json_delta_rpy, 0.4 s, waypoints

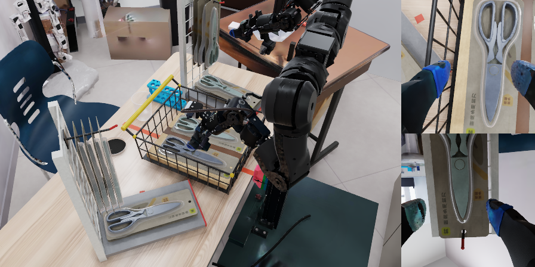R 301 -286 337, 89 -10 -45, 14 99 5, 61. L 267 89 163, 63 10 -77, 12 -99 -3, 61. Camera -96 742 965, 32 -62 -72, -89 -46 0

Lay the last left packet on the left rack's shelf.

{"right": {"position": {"x": 0.1, "y": 0.1, "z": 0.1}, "grip": 0.68}, "left": {"position": {"x": -4.1, "y": -27.2, "z": -38.0}, "rotation": {"roll": -0.4, "pitch": 0.7, "yaw": -2.1}, "grip": 0.68}}
